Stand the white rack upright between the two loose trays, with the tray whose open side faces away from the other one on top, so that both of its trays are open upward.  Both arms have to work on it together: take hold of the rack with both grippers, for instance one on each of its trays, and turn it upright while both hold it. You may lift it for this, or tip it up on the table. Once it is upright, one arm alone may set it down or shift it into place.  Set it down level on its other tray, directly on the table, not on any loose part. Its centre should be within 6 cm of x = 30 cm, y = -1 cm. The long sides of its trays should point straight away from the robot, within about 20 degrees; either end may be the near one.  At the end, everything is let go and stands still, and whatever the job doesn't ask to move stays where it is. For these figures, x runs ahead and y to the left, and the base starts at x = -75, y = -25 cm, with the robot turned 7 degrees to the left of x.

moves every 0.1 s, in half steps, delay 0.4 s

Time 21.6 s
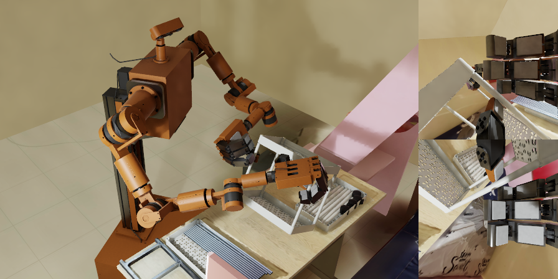C534 R592772559523597509445506583000e448788552 L544772610577482439439452437000e527773742 E477552

R482520481507504489500e475508505 L483518489508502488500
R486518486502502493500 L487512490506502492500
R492508491 L490506495
R499502496 L496500498
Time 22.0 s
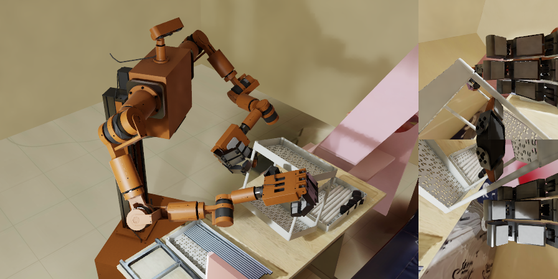C534 R585778553538591519449503586000e438790546 L541778607571478433430470436000e530767738 E477552

hold
hold
hold
hold
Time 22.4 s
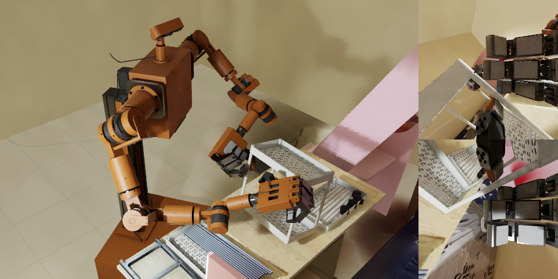C534 R583780551542588522450502587000e434791547 L539780606569477432428476435000e530766736 E477552

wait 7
R495506491503502497500 L490504495502500499500
R488514486505502496500 L485510489505500496500
R482524481506500492500 L480518483508502491500
R477532475509500489500 L473524478511502488500
R474534472511500488500 L469524476514500488500
R475534474511502488500 L469526476512500487500
R482530479506502492500 L476522481509502489500
